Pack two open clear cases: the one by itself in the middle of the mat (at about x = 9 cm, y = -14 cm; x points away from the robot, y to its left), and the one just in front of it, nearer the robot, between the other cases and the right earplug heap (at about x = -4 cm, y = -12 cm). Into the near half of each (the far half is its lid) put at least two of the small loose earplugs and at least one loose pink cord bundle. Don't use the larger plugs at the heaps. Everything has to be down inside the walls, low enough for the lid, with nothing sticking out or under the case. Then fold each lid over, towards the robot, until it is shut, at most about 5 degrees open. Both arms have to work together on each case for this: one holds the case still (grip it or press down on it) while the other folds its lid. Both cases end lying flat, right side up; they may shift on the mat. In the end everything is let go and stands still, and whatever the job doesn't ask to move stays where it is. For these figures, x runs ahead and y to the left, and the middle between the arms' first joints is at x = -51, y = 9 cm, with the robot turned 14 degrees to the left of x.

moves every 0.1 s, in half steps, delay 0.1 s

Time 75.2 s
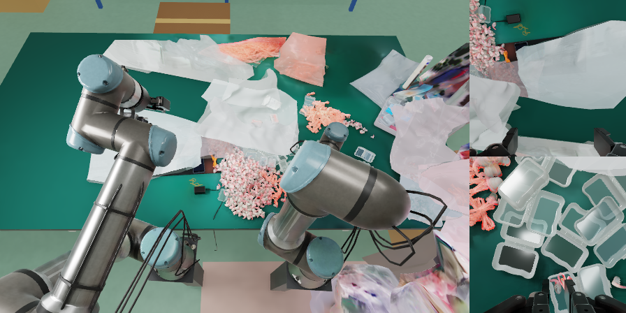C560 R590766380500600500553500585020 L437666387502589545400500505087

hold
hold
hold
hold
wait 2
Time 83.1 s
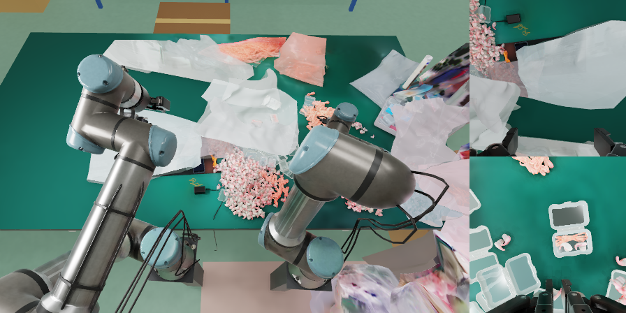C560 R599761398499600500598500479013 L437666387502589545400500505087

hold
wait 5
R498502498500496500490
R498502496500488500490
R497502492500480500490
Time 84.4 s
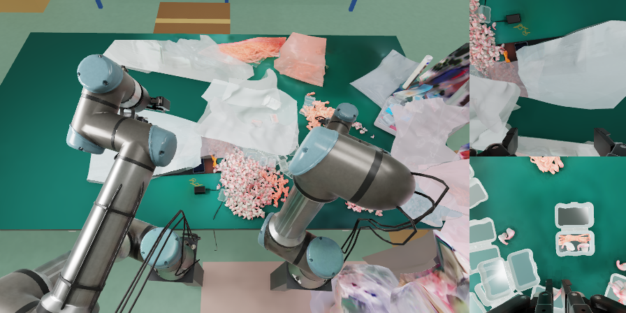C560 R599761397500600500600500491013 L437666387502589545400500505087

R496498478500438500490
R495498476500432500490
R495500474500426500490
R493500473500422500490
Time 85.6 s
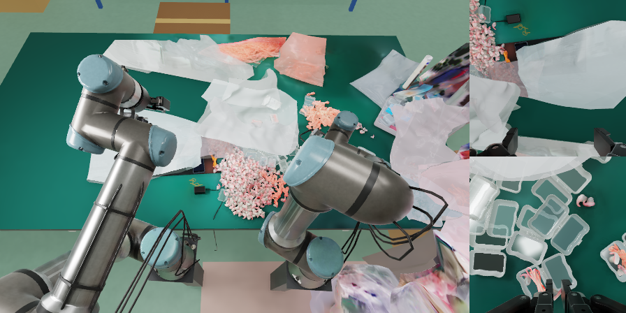C560 R597760387500600500564500577013 L437666387502589545400500505087

R493500469500412500490
R493500471500416500490
R493500473500420500490
R493502475500424500490
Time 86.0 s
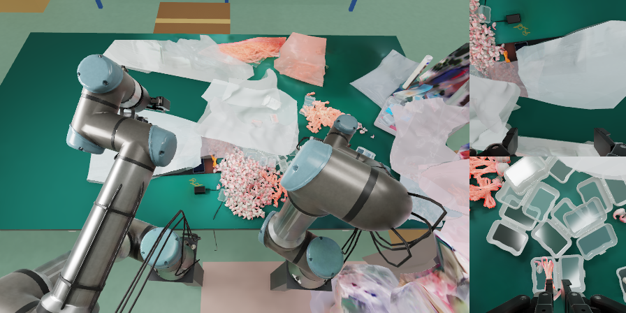C560 R596760384500600500531500595013 L437666387502589545400500505087

R493502475500428500490
R493502477500434500490
R494502479500440500490
R494502483500448500490
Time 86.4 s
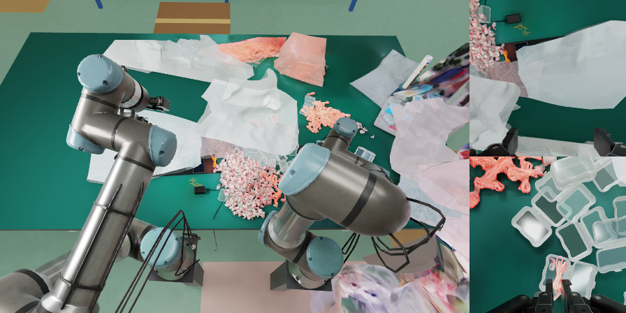C560 R595761381500600500501500600013 L437666387502589545400500505087

R494500485500456500490
R497500488500466500490
R497500492500476500490
R499500494500484500490
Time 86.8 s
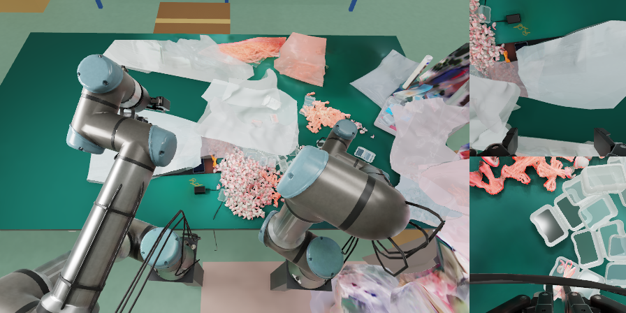C560 R595761379500600500482500598013 L437666387502589545400500505087

R500500496500492500490
hold
hold
hold
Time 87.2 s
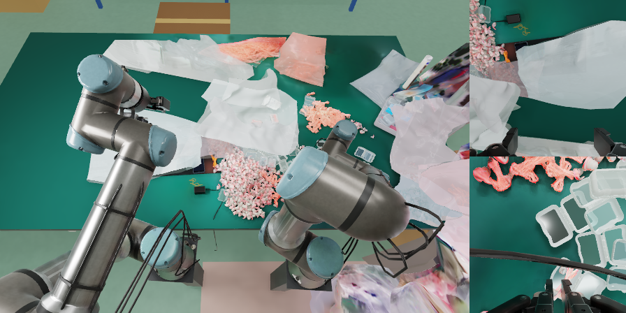C560 R595761378500600500477500597013 L437666387502589545400500505087

hold
R506492503500506500490
R525472507500524500490
R550444515500548500490
R574412518500570500490
R588392517500584500490
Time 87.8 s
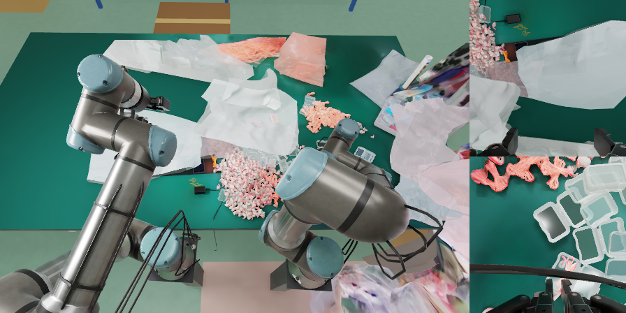C560 R597758379500600500486500599013 L437666387502589545400500505087

R588386513500586500490
R573402508500572500490
R551430505500550500490
R530456503500530500490
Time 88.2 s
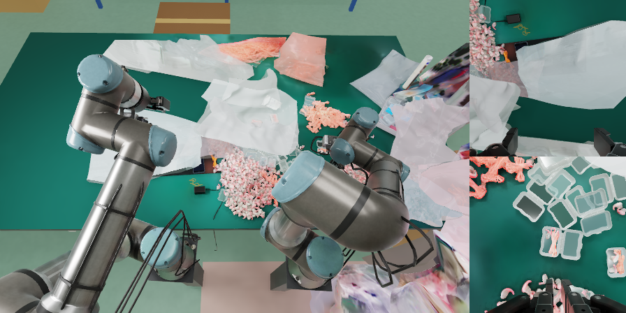C560 R607746380500600500519500598013 L437666387502589545400500505087

R516476502500516500490
R508488501500508500490
R504492502
R502496502
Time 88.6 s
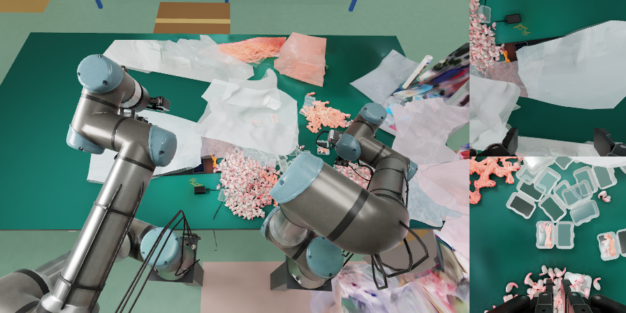C560 R610742381500600500528500596013 L437666387502589545400500505087

hold
hold
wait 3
R492512501500492500490
R476536499500476500490
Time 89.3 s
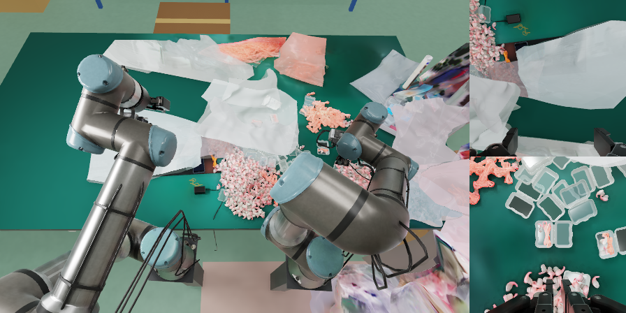C560 R610741381500600500529500596013 L437666387502589545400500505087

R451566497500452500490
R427594492500430500490
R412610485500416500490
R408610482500414500490
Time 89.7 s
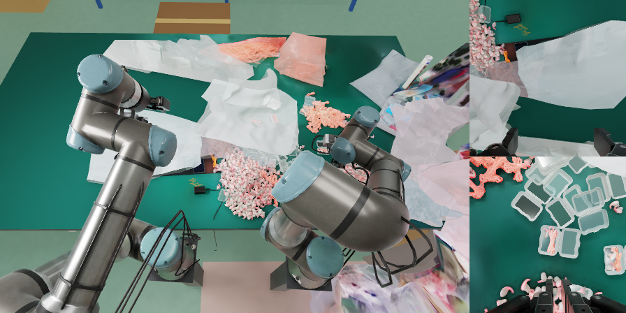C560 R605748381500600500512500599013 L437666387502589545400500505087

R421592480500428500490
R444564484500450500490
R466538487500470500490
R481520492500484500490
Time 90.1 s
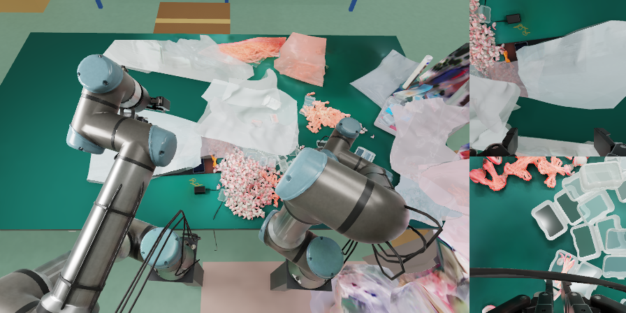C560 R596759379500600500482500598013 L437666387502589545400500505087

R491510495500494500490
R496506496
R498504498
hold
